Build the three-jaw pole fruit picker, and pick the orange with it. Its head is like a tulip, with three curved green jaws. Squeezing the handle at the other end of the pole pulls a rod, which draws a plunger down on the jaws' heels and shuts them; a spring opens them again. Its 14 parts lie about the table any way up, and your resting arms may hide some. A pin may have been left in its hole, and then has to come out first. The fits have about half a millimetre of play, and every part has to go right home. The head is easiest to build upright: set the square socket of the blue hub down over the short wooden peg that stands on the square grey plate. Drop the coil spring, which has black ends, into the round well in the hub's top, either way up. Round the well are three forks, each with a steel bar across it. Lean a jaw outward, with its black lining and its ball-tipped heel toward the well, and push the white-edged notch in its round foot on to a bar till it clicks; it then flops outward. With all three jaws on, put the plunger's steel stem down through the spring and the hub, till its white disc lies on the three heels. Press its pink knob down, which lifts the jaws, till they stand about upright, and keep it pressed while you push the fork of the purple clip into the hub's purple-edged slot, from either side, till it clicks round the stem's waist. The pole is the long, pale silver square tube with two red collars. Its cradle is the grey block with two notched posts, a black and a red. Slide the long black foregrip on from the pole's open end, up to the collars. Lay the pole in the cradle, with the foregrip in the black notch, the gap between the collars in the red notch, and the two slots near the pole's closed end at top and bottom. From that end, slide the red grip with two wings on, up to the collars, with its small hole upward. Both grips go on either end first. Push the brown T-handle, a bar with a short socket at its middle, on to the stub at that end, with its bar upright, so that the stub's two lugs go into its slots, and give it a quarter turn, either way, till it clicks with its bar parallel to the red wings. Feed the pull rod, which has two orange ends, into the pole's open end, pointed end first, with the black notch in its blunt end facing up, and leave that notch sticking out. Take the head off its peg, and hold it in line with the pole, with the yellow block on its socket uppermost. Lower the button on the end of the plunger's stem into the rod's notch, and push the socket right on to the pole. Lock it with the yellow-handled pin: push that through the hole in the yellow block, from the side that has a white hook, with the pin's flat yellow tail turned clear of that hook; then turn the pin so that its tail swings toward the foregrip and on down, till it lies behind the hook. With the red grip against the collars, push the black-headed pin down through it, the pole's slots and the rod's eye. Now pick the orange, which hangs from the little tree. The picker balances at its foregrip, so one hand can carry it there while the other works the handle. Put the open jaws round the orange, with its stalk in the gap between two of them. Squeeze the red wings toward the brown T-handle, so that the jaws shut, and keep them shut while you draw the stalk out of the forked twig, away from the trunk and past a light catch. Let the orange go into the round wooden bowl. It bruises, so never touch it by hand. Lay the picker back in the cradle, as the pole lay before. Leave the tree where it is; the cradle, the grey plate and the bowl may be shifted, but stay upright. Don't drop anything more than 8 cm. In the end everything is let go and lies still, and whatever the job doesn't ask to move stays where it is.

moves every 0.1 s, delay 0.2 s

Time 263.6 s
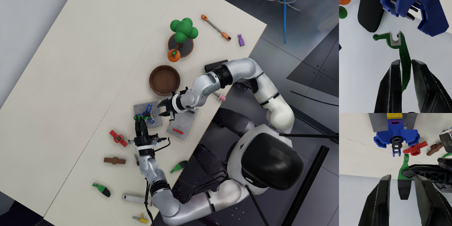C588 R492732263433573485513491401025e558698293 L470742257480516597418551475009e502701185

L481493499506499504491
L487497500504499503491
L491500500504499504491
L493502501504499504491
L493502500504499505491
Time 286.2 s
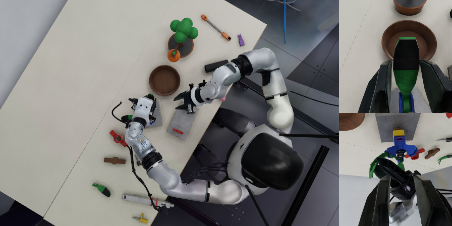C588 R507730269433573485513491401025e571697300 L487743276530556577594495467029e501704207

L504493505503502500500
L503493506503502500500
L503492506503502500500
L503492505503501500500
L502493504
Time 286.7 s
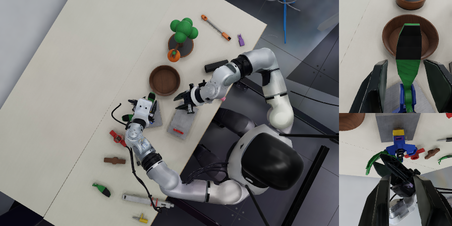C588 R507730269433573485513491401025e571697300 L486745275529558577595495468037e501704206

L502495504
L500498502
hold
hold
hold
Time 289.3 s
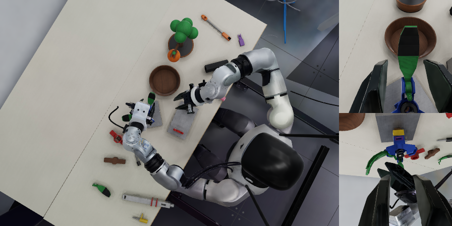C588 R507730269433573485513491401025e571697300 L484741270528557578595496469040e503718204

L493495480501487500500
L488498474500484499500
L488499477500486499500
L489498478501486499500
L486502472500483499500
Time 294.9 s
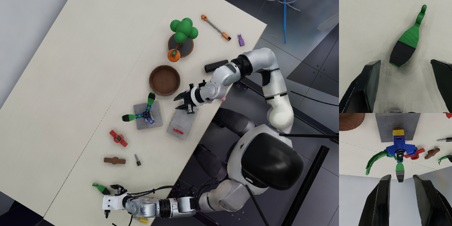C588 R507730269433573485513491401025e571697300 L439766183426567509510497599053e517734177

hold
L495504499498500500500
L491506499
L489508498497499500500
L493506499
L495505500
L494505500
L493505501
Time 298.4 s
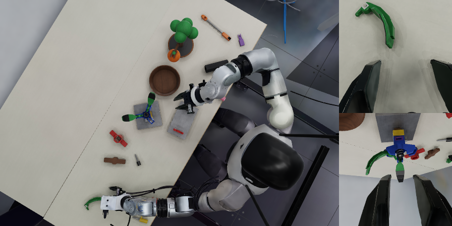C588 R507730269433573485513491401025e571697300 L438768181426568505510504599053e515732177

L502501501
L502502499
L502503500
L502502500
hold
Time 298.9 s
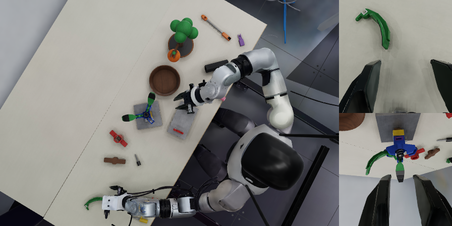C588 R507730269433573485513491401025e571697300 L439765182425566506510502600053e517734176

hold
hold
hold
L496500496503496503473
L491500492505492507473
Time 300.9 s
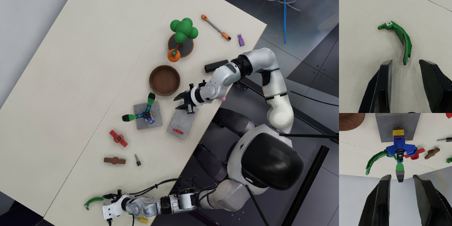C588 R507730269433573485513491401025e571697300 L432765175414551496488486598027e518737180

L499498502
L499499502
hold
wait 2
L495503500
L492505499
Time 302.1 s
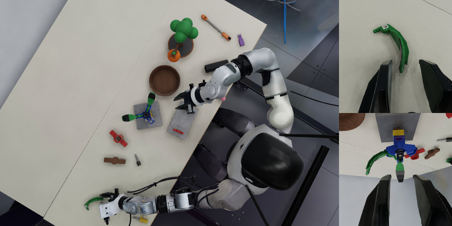C588 R507730269433573485513491401025e571697300 L429766176414550497488485598027e515734181

L494505497
L496505496
L499504497
L500502497
L500500498498501500473
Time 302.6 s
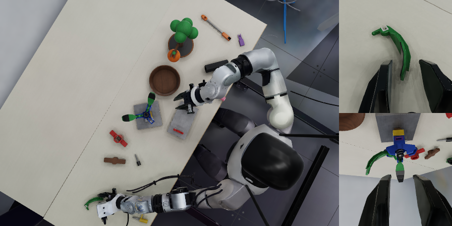C588 R507730269433573485513491401025e571697300 L426768176414550497488485598027e511731182

L500500498499501499473
L500499498499500500487
L500500499499500500493
L500500500499500500493
L500501500500500500493
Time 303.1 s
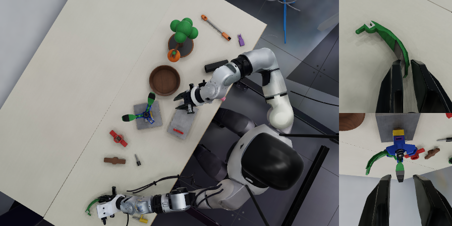C588 R507730269433573485513491401025e571697300 L426768176414550497488486598008e511730182

hold
hold
hold
hold
hold
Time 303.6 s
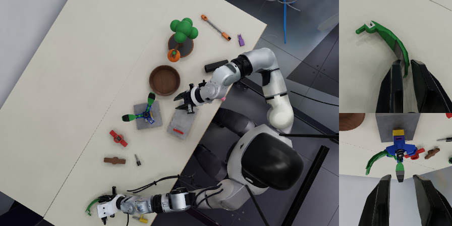C588 R507730269433573485513491401025e571696300 L426768176414550497488486598008e512731182

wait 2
R500488500 L507486502500501499493
R500475500 L514473505499502499493
R501467500 L523456517500509500493
R501466500 L528448527501515500493
R501479500 L530456529501517499493
R501491501 L530466528501516498493
L529472524501515498493
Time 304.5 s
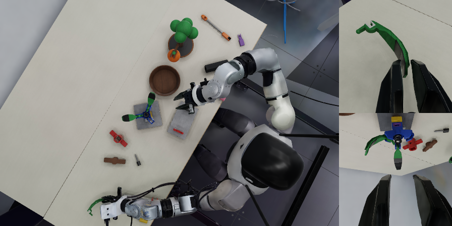C588 R507718269433572485514492401025e571691299 L435755180414551505499489599008e518736177

L520482515501510498493
L521485515501510498493
L525485517501512498493
L529481520500514498493
L530481521500515498493
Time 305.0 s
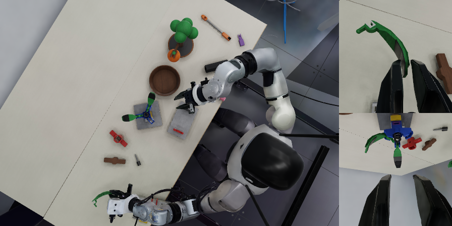C588 R507717269433573485513491401025e571690299 L445744190418553522518489598007e520735174

L531483522500515497493
L530486521500515497493
L532488522500515497493
L533488525501517497493
L531489525502516497493
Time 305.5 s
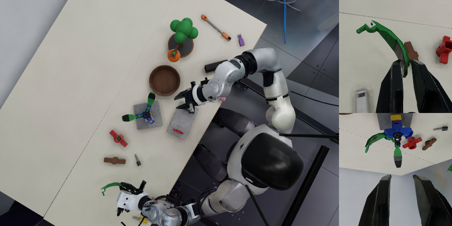C588 R507717269433573485513491401025e571690299 L458736200426555538540490591007e520733170

L531490524502516497493
L532491524501516497493
L529492522501515497493
L530494522501515497493e507483485
L533496524501516496493e509481483
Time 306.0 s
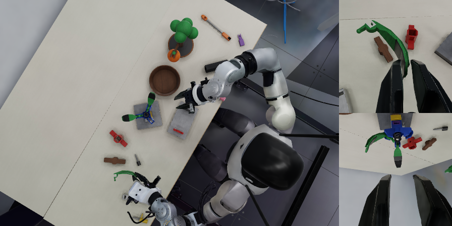C588 R507717269433573485513491401025e571689299 L472731210439557554561490579007e522727163

L529495522502514497493
L529494525503515497493
L530497524502515497493
L527499520501514497493e503484492
L528501521501514497493e504483492
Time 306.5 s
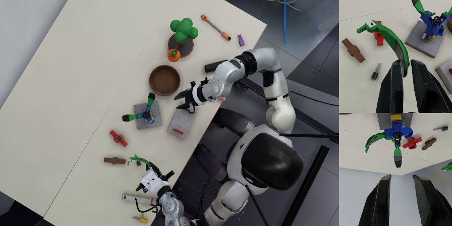C588 R507717269433573485513491401025e571689299 L487729221457560567579489561007e524719158

L528500523501514498493
L524500521502512498493
L526503521502513497493
L528505522501514497493
L525505520500513497493e495483501
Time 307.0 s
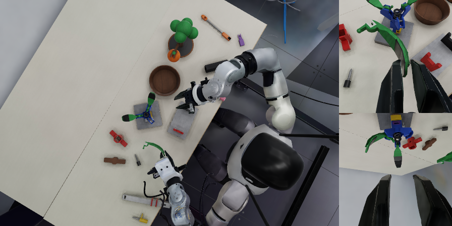C588 R507717269433573485513491401025e571689299 L499730229473562574589488543007e523713157

L526508520500513496493e494482502
L527509523501514496493
L523508522502512497493
L524513520501512497493
L525517520500512496493
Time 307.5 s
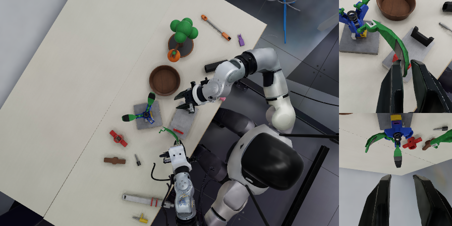C588 R507717269433573485513491401025e571689299 L513733238493563577597485521007e519708159

L525517521499513497493e482510520
L525521520498513496493e481517524
L526524519497513496493
L526524519497512496493
L522525518497512498493
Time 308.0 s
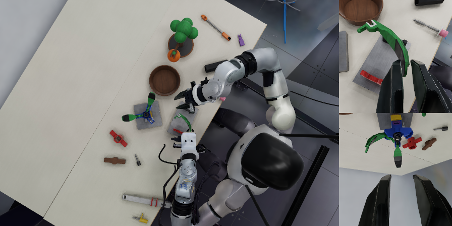C588 R507717269433573485513491401025e571689299 L526739248513562577598483498007e512712168

L521526519498512499493
L521527519498512499493
L512518514499507500493
L510521513499506500493
L511522514500507500493
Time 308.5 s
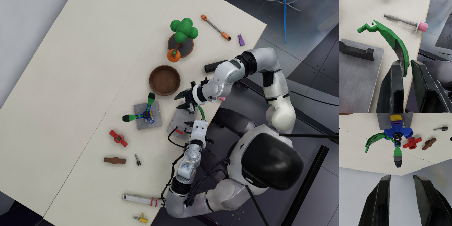C588 R507717269433573485513491401025e571689299 L538749255531563571595479478007e508723182

L513522516500508499493
L509520513500506499493
L505512510501503499493
L502510508501501500493
L501510506
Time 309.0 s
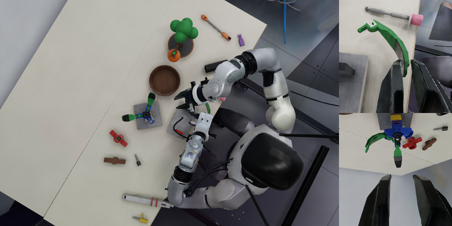C588 R507717269433573485513491401025e571689299 L544759259540565565592477467007e509729188

L501510506501500499493
L501508506
L501506506502500499493
L501506505
L501505505501500499493
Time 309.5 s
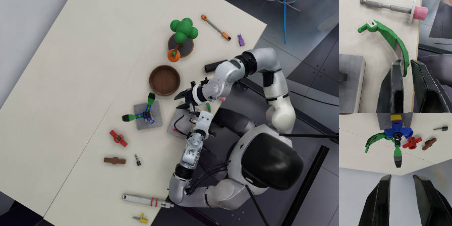C588 R507717269433573485513491401025e571689299 L545764260541565564591478465007e510731190

L502505506
L501502505
L499499505
L500498504
L499498504
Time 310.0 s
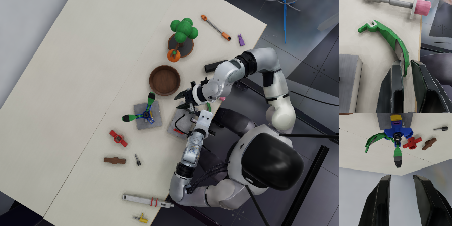C588 R507717269433573485513491401025e571689299 L546767261541565564591478464007e511732190

L499498504
L500497504
L499497503
L499498502
hold
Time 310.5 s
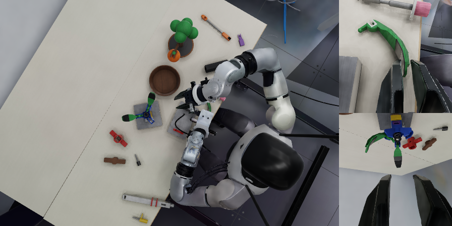C588 R507717269433573485513491401025e571689299 L546767261541565564591477464007e511733190

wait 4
L500501500
L500503500500500501493
L500504500499499501493
L500505499
L500506499498498501493
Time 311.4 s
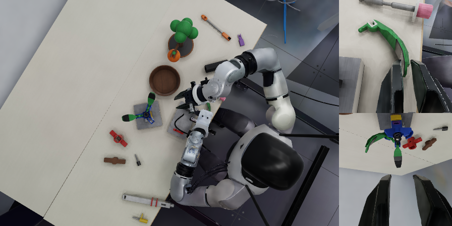C588 R507717269433573485513491401025e571689299 L545767262541564565591478465007e511733190

L500506498498498502493
L500506497
L500506496
L500500500500500500493
hold
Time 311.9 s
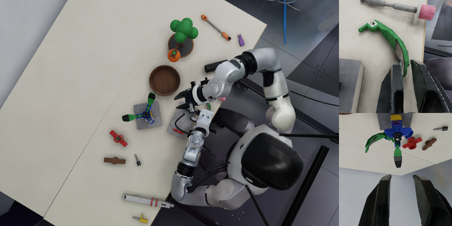C588 R507717269433573485513491401025e571690299 L546767263539564566592479467007e512734191

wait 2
R505508501498506496500 L499501500500500500514
R511516501496512492500 L499501500500500500511
R516522500494516489500 L500500500500500500508
R518524500494518488500
R518524501493518488500 L496492491
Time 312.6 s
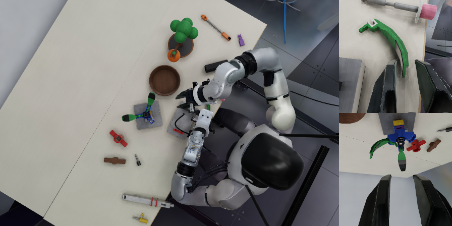C588 R509720269436576489504489401025e571690299 L545768263539564566592478467017e512733190

R519524500493518488500 L491484482
R517522501494517489500 L486482473
R516520500495515490500 L486485469
R513517500495512491500 L487488473
R513517501495512492500 L487489474503501499500
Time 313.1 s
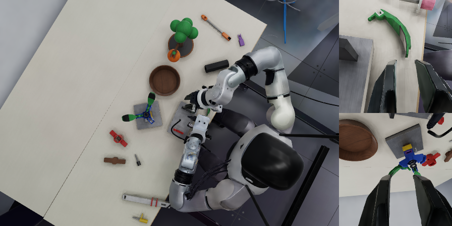C588 R517730270448586498473482405025e574693300 L540764253537566565593479469017e511727181

R513517501496513491500 L484490472
R513516501496512492500 L484492473
R514518500495514491500 L485491477503502501500
R517521501494516489500 L485492477503501501500
R518523501494517488500 L488494485
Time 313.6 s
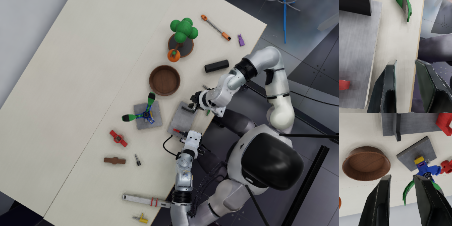C588 R521735270457590501455480413025e574695301 L533762241538565565592477469017e513718168

R519524500494517488500 L493496495
R519524500494518488500 L497497501
R519523500494518488500 L497500499
R519523500494518488500 L497500499
R519523500494518488500 L498501499
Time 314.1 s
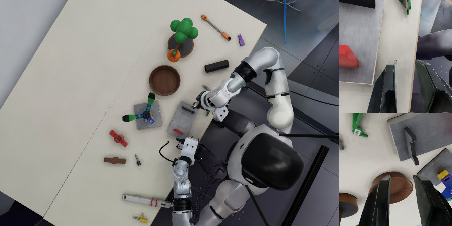C588 R528745271474596502431483430025e575699302 L531760236539564567592479467017e515712164

R520523500495517488500 L498501499
R520523500495517488500
R519522500495516489500e501504500
R516519500495514490500e501502500
R514515499496511492500
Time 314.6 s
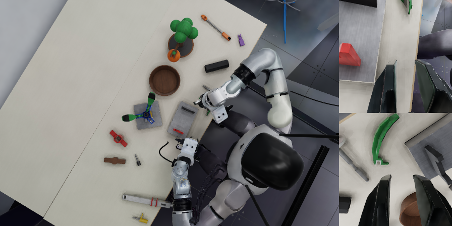C588 R535754271490600499413491452025e576703302 L530760236538564567592479468017e515712164

R510510499497507495500
R508509499498506496500
R508509499498506496500
R508509499498506495500
R508509499497505495500
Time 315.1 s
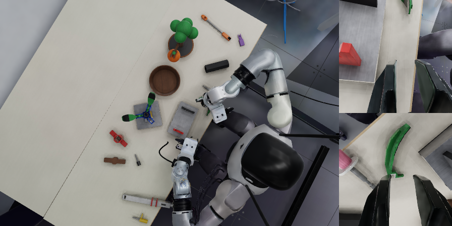C588 R539759272499600495406497466025e576704302 L530760236538564567592479468017e515712164

R508509499497505495500
R508509500497506496500
R506506500499504497500
R504504499
R503502499
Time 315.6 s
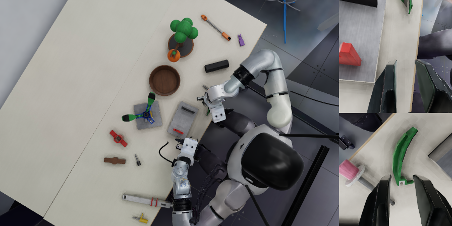C588 R541762272504600492403502474025e576706302 L530760236538564567592479468017e515712164

R503502499
R503501499
R503501499
R503501499
R502501499
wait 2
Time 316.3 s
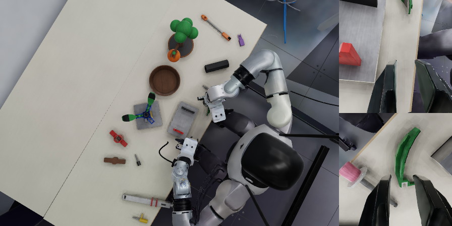C588 R542763272505600492403503475025e576706302 L530760236538564567592479468017e515712164

hold
R498503499503497495500
R496506499507493489500
R496510502507495491500
R498512506505499496500
R500511505
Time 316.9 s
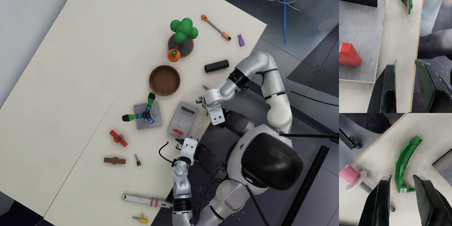C588 R542764270513599495405511470025e572707301 L530760236538564567592479468017e515712164

R499507502
R499506501e497496499
R499507501e497496499
R500508500
R500509500
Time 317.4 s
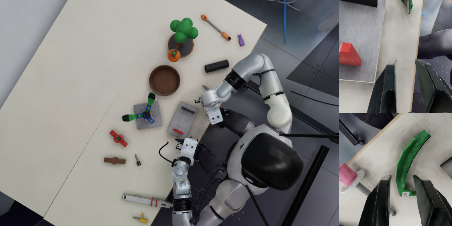C588 R542768271515599499406514470025e570708300 L530760236538564567592479468017e515712164

R499507500
R499504500
R498501501
R498501501500500501475
R498500501500500501475
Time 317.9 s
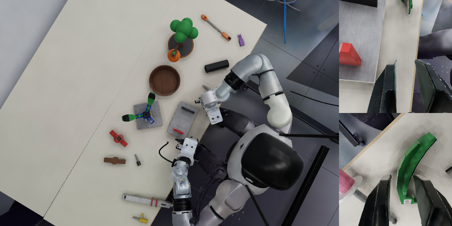C588 R542771271515599498406514470025e569709299 L530760236538564567592479468017e515712164

R498500501500500501488
R499500501500501500492
R499500501500501500492
R499500500500500500492
hold
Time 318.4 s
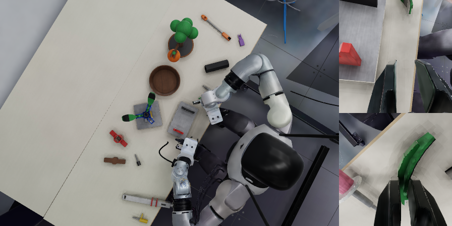C588 R542771271515599498406514469009e569709299 L530760236538564567592479468017e515712164

hold
hold
hold
R498486499499501501492 L496486499501499502540
R497472498 L492472498502498505540
R489463492492503505492 L480458500505495508538
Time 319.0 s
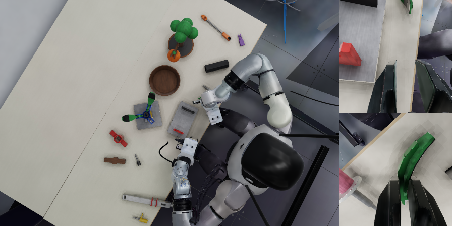C588 R542770271515599498406514470009e570708299 L529760236537565567593480468024e516711163

R483464485486505508492 L469452504508493510519
R481470485485506509492 L462461504508491508508
R481475485486505509492 L461472504508490505500
R482479488488505508492 L459480502507489503500
R488486492492504506492 L472487501504492502500
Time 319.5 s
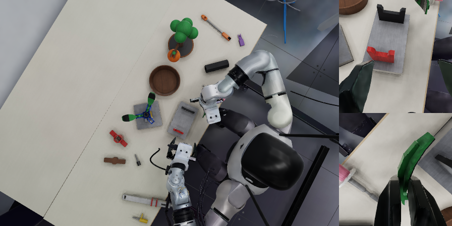C588 R536758268505599485403501476009e572704301 L518745235522565573597494476069e518697161

R489488492491504505492 L470493499504491502500
R487487491490505506492 L464497497504490501500
R483484490488505507492 L455498496505488501500
R488488493492503505492 L469499497503491501500
R485486491490505507492 L470505496503492501500
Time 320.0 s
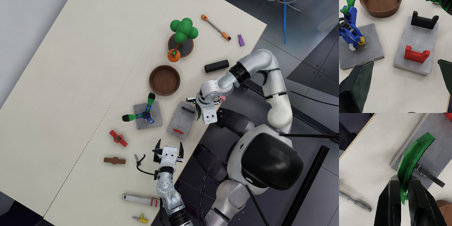C588 R530752265494596471402489485009e573704301 L504742235510560579599497489069e519696161

R480482488487507509492 L466509497503491500500
R475479485483508511492 L472507497502493501500
R474479485482508512492 L485503497500496501500
R474480484482508513492 L495501497
R473480484482509513492 L497499499
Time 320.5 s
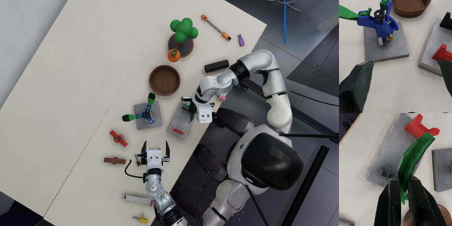C588 R522746261479587456403475498009e574705301 L491744235501556583600497501069e516703162

R473481484482509513492 L497499499
R473482485482509513492 L497499499
R473484485482508513492 L497499499
R473484486482508513492 L498499500
R473485486483509513492
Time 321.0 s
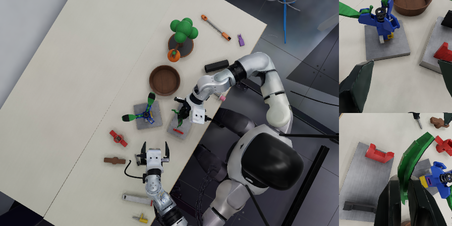C588 R510741255457568441410461520009e573711300 L491744235501557582600497501069e516703162

R473486487483509513492
R473488487483509514492e494526487
R473490488483509514492e493528484
R474492490485508514492
R477493493487507512492
